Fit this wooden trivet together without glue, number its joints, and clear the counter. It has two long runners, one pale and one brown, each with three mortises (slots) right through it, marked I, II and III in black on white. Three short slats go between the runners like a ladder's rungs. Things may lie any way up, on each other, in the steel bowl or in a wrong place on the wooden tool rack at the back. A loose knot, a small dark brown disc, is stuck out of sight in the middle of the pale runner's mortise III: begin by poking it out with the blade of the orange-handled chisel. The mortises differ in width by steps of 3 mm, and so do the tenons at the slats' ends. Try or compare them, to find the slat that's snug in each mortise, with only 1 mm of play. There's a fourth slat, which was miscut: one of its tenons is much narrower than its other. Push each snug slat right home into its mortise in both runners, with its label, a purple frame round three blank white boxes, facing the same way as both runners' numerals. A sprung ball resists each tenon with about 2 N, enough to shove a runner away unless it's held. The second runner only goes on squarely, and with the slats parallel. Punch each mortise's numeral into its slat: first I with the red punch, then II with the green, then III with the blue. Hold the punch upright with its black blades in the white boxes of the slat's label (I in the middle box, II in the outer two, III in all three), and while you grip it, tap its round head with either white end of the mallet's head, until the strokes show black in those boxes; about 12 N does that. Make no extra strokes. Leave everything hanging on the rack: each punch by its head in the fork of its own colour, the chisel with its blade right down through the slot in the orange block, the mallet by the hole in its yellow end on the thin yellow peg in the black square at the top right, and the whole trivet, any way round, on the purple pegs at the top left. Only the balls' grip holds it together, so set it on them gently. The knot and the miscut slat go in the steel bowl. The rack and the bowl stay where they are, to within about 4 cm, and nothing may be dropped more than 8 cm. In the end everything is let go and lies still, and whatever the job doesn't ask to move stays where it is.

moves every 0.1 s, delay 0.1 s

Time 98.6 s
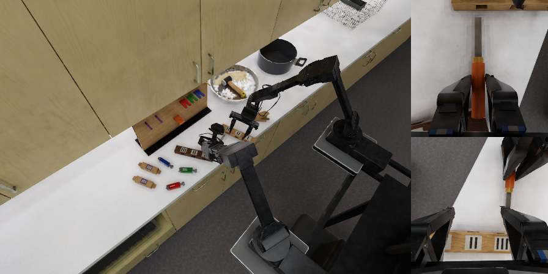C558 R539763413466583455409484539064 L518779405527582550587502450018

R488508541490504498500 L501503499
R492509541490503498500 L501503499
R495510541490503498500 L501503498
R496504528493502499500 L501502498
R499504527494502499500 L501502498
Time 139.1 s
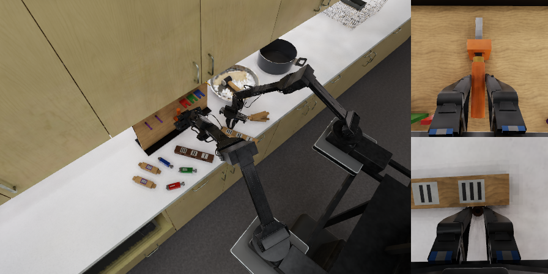C558 R535783436488594469411503545015 L468748433451567555424498434018

L502504499
L502503499
L502501500
L502498502
L502499501500500499514
L502498501500500500514
L502498501500501500511
L499497500
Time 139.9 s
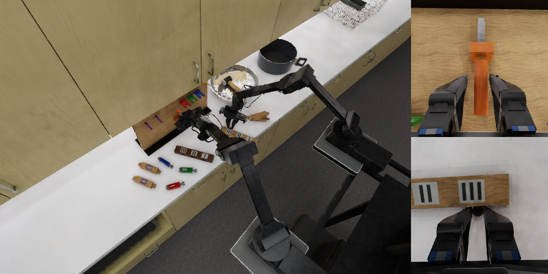C558 R535783436488594469411503545015 L469749433451568555425499434030

L496497499
L495498498
L496496499
L497498499
L497498499
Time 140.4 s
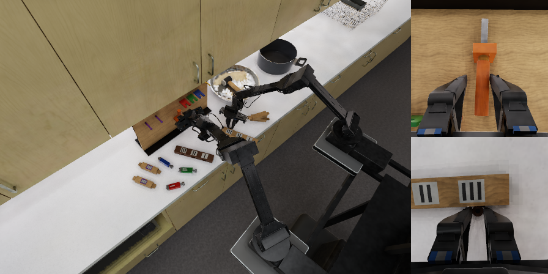C558 R535783436488594469411503545015 L470749434452568555424499435030

L497498499
L496497499
L498498499
L497498499
L498497500
L499498500
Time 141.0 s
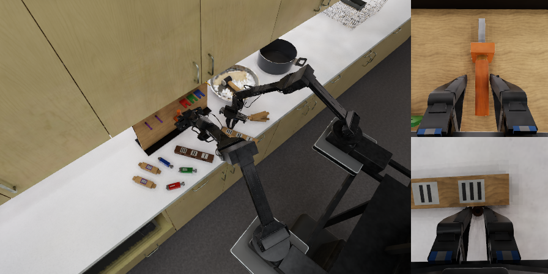C558 R535783436488594469411503545015 L469749433452568555424499435030

L500498501
L500498501
hold
L499498500
L500498501
hold
L500498501
L500498501
L500498501
hold
L499498500
L501499501
L500498501
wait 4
R500494500 L504493497
R500487500 L508490493
R501475503501498501490 L512482484500498500500
R504469505502496502490 L516480479500498499500
R509466510504491505490 L511485475502494496533
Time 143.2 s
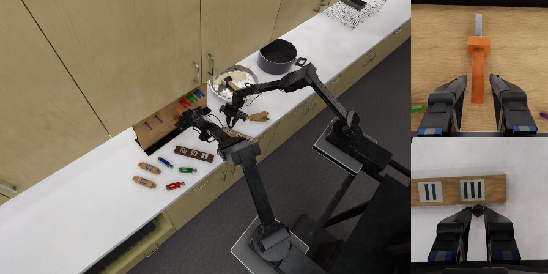C558 R535777437488594469410502543015 L470744430450568555426500433030

R514466514506487507490 L506492475504490492533
R519471521507485508490 L501501473505487490520
R520474526508484508490 L495505471506484488500
R519483531509482508490 L490506469506482488500
R516489534510482508490 L489507467506481488500
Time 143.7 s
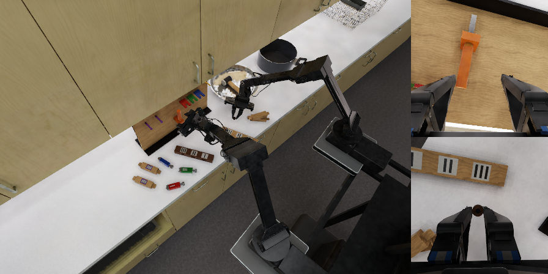C558 R540763443483595475403488521015 L471741420450569552441516421063

R515494537510482507490 L491508467506481488500
R514496538510482507490 L492507467507482489500
R514497537510483506490 L493507468506482489500
R515498535510483506490 L494507469506483490500
R516497535510483505490 L494508470506482490500
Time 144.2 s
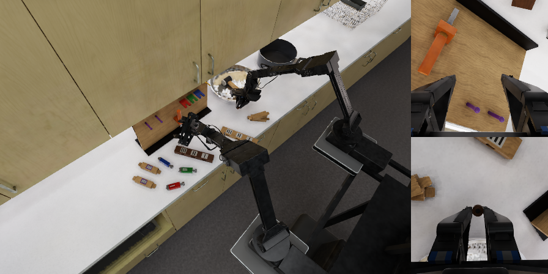C558 R546760457478596483404476488015 L467741408447572546469535411063

R517496536510482505490 L494508469507481489500
R519496537511482504490 L491510471507481489500
R519495538512482504490 L488512474507480489500
R519495537512482503490 L486512477507480490500
R520495536512481503490 L485514479507479490500
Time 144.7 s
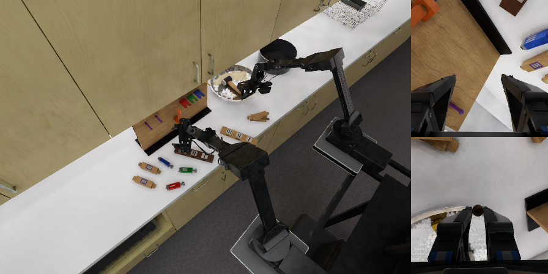C558 R553758471474596491414473456015 L462743397446574540501549413063

R521494536513481502490 L485515481507479490500
R522493538513482502490 L485517482507479490500
R521494535512482501490 L485520482507479489500
R521495534512483501490 L485522481507479489500
R518500538513483501490 L486522481507479489500
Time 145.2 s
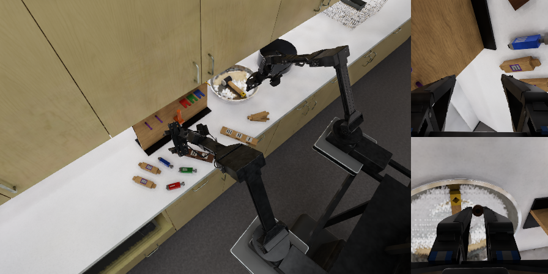C558 R562756484473596499433481428015 L455744391444576534533558425063

R516506541513483500490 L487523481507480490500
R511508530509488499490 L492521486504486493500
R510517528507490498490 L493520487504487493500
R508523531507488498490 L493520487505486492500
R507523529506489498490 L494520487504487493500
